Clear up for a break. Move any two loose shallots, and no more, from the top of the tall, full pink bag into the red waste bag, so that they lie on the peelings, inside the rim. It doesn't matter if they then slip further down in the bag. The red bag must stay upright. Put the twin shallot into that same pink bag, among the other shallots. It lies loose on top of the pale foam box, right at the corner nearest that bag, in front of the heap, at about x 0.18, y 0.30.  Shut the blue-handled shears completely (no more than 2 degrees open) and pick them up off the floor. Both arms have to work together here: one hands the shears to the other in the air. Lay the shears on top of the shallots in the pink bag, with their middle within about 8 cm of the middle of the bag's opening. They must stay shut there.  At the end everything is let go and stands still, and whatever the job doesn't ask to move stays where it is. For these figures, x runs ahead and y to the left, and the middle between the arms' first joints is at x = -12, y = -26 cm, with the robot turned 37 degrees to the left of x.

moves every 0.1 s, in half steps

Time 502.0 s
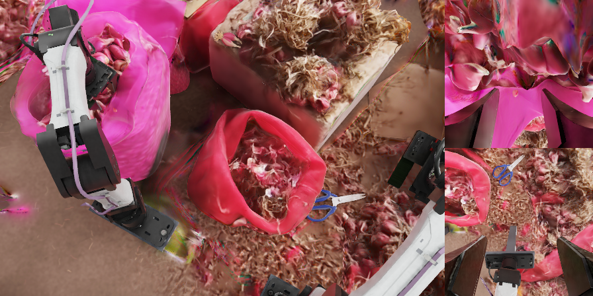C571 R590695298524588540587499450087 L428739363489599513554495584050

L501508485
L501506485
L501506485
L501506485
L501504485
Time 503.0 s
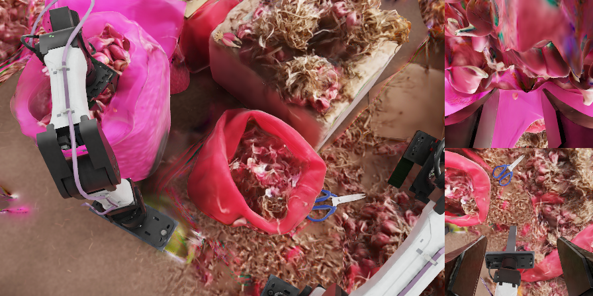C571 R590695298524588540587499450087 L428740363489598513555495584050

L504500486493502498500
L504500486493502498500
L503500490493502498494
L503502495493502498494
L502502493494500500488
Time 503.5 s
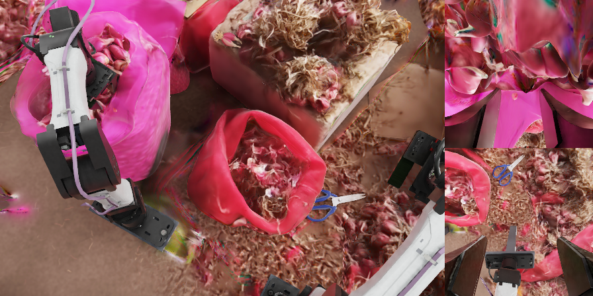C571 R590695298524588540587499450087 L428740363489598514555495583046

L502502493493500498488
L508502487494504500488
L514504480492508501488
L513504481492506501488
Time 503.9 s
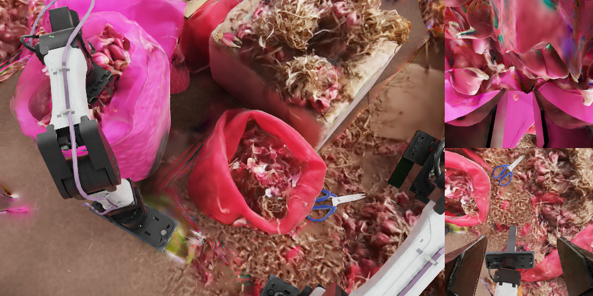C571 R590695298524588540587499450087 L428740363488598514556495583030

L518504479494508500488
L513498502505508503489
L508492523515506506493
L508490529517506507500
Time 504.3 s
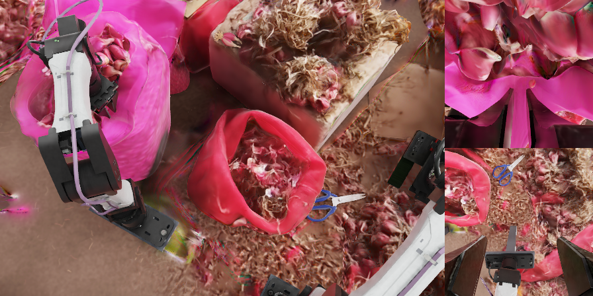C571 R590695298524588540587499450087 L431741355491599504561502579014

L508492531517506507500
L508496531516506505500
L509498533516504503500
L508498535515502501500
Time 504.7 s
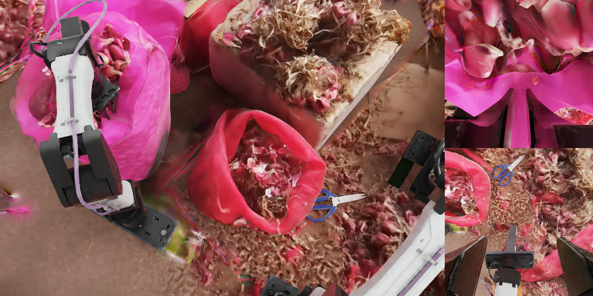C571 R590695298524588540587499450087 L432740354488599505563504577014

L507498540517500501500
L507498540517500501500
L507498540517500501500
L507498540516500499500
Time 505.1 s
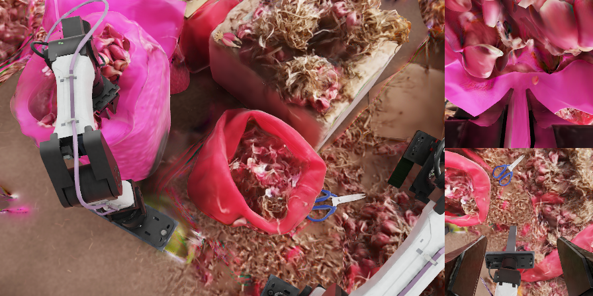C571 R590695298524588540587499450087 L431740354487599505564504577014

L507498538516498499500
L508498535514498497500
L507498533514498497500
L507498533513498496500
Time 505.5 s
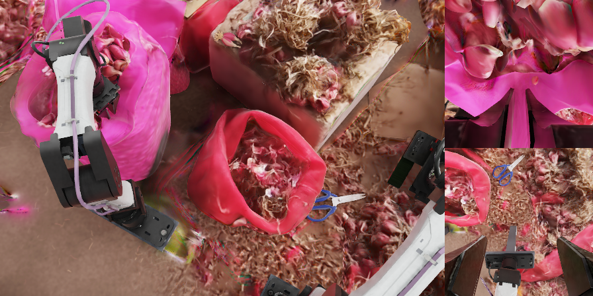C571 R590695298524588540587499450087 L431740354486599505564505576013

L507498533513498496500
L509498533513498496500
L507498533513498496500
L507498533513498496500
L507498533513498496500
L509498533513498496500
L509498533513498496500
L503496527520490491506
L496494520526480485506
L492492513532474481510
L489490510533470478507
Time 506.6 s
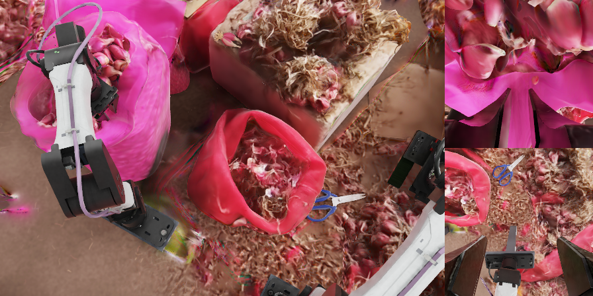C571 R590695298524588540587499450087 L432740353492599512559495580021

L487488513526476485505
L483490512520482491520
L474494511514486497520
L475498508511490501513
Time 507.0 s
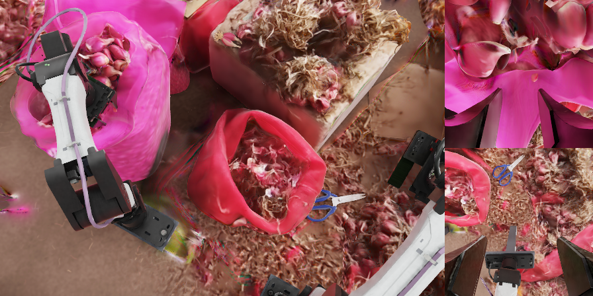C571 R590695298524588540587499450087 L431740353497598519552485584042

L484504508506492500500
L485506505505494503500
L485510505503494501500
L485512505503494501500
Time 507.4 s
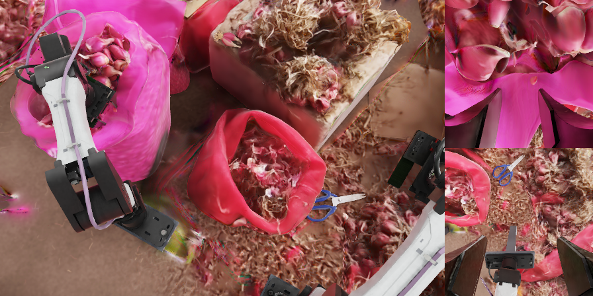C571 R590695298524588540587499450087 L431740354497598522551483584043

L484510503503494501500
L485512501
L487508500
L487506500
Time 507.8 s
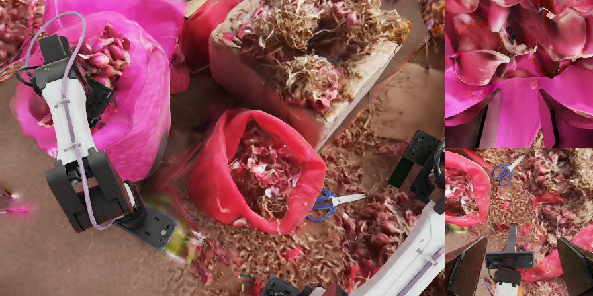C571 R590695298524588540587499450087 L430741354497597523551482584043

L489504498
L489504498
L489504498
L489504498
L490504497
L490502497
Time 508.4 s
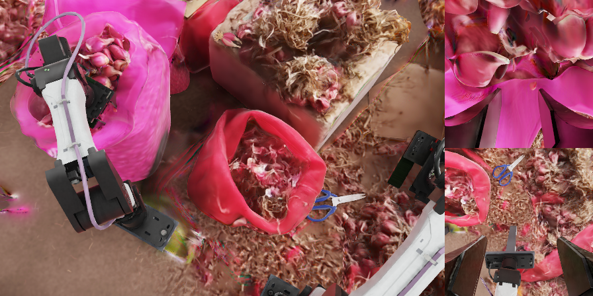C571 R590695298524588540587499450087 L430742355497597524551481584043

L492502496
L492502496
L495500497
L495500497
L495500497
L495500497
hold
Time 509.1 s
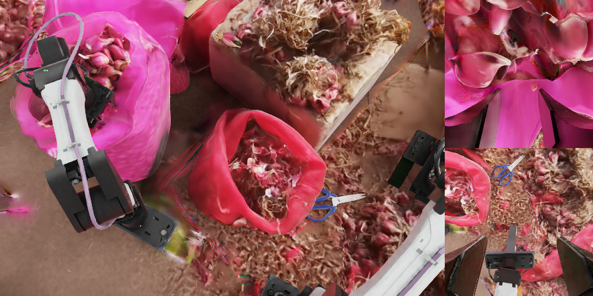C571 R590695298524588540587499450087 L430742354497597524550481585043

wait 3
L500506500
L501510502
L501514504
L501518504
L502518506
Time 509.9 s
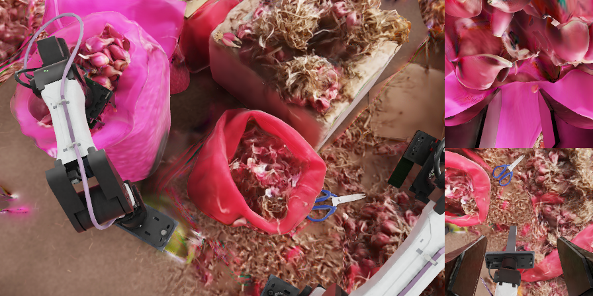C571 R590695298524588540587499450087 L429742355496597524550481585043

L502518506
L503516503
L505512503
L505510503
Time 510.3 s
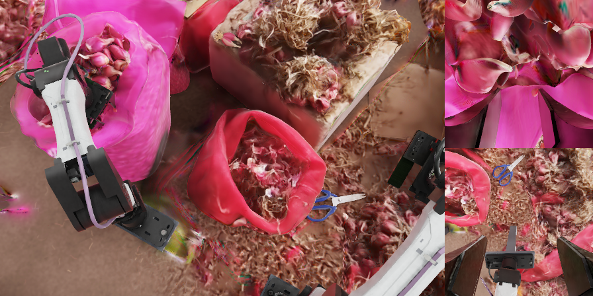C571 R590695298524588540587499450087 L429743355496597524550481585043

L505510503
L505510503
L504508501
L506506500
L506506498
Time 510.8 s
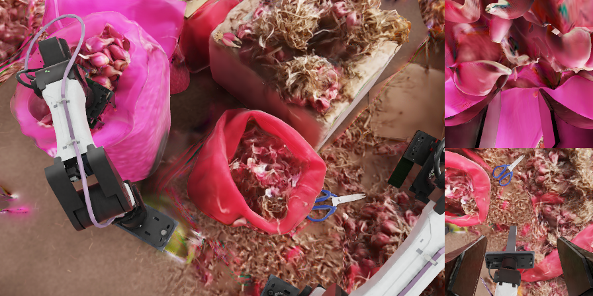C571 R590695298524588540587499450087 L429744355496597524549481585043

L504504499
L503504497
L503504497
L503504497
L503504497
L503504497
L503504497
L503504497
L503504497
L503504497
L503508497
L503512497
L504516499
L504520499
L504520499
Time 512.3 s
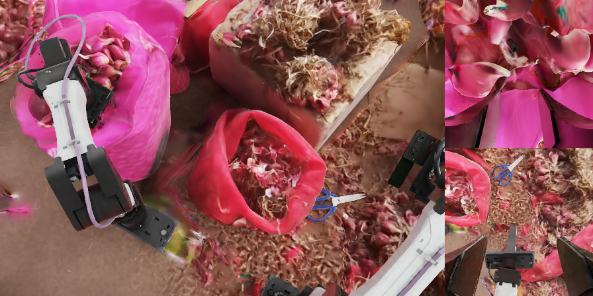C571 R590695298524588540587499450087 L429744356495597524549481585043

L505520496
L505520496
L507518496
L507518496495504497500
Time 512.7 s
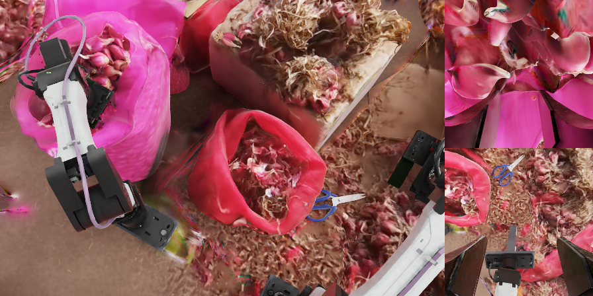C571 R590695298524588540587499450087 L429745356495597525549481585043

L507518496495504497500
L506518494495504497500
L506518494495504497500
L507518496495504497500
L506518494495504497500
L506518494495504497500
L506518494495504497500
L506518494495504497500
L506518494495504497500
L506518494495504497500
L505506496495504497500
L505494496495504497500
L506488500490504501506
L507482502485504505506
L511482507480504509513
L515484514479502511510
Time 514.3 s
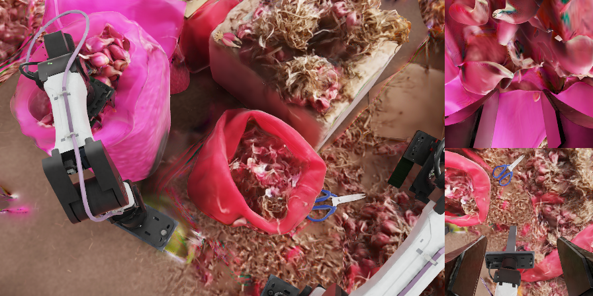C571 R590695298524588540587499450087 L427744355488598515549493587052

L518488517487502504507
L524492521
L529500522507502489500
L529504524509504489500
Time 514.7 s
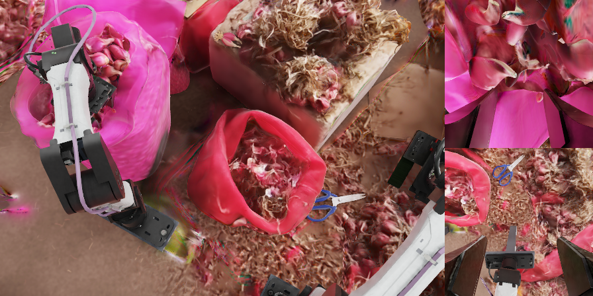C571 R590695298524588540587499450087 L426743354483598508548502588055

L529508524509506489500
L529512524508506487500
L529514524508506487500
L529516522508506487500
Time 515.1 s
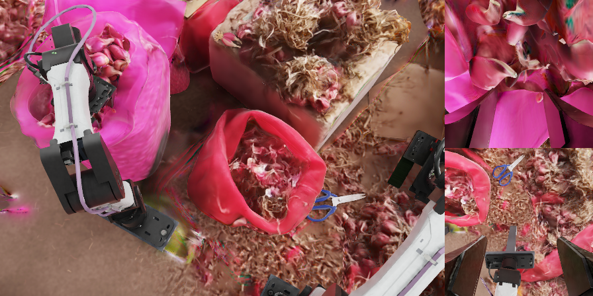C571 R590695298524588540587499450087 L426743354482598508548502588055

L530516521508508487500
L530516521508508487500
L530516521506508487500
L530516521506508485500
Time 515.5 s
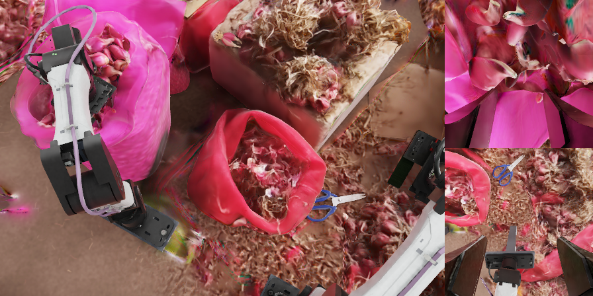C571 R590695298524588540587499450087 L426743354482598509548501588055

L530516521506508485500
L530516519506508485500
L530516521506508485500
L530516521506508485500
L530516521506508485500
L530516521506508485500
L530516521506508485500
L530516521506508485500
L530516521506508485500
L524500515506508485494
L520482510506508485494
L518460515506508487494
L511438515504508488500
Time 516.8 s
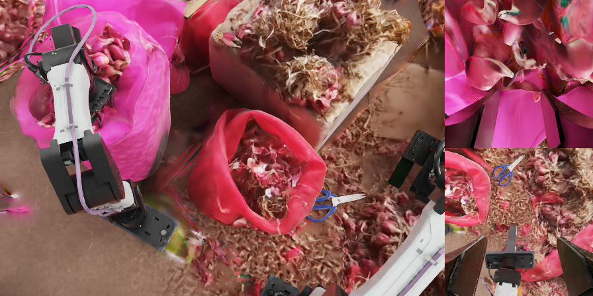C571 R590695298524588540587499450087 L427743355484598508548500588049

L509434520508520485500
L501438527514530485500
L498456524518542485500
L494466525522550484500
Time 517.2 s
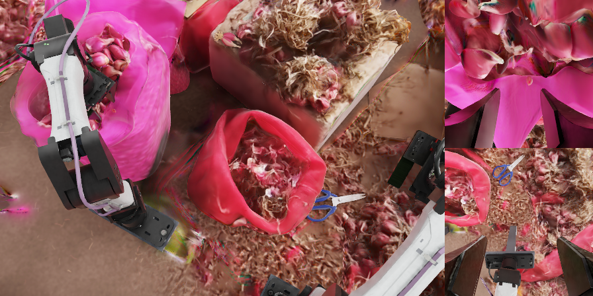C571 R590695298524588540587499450087 L429738356494599511558495582048

L493468528527556487500
L491470535532560489500
L489470542537562492500
L486470547542562494500
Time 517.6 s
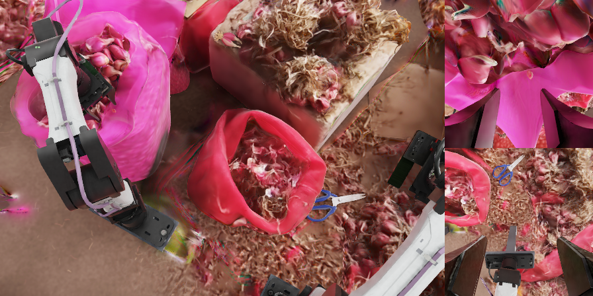C571 R590695298524588540587499450087 L429737356505599515573486567048

L484472548546560497500
L484474548548560498500
L486476545549560500500
L487476542552560504500
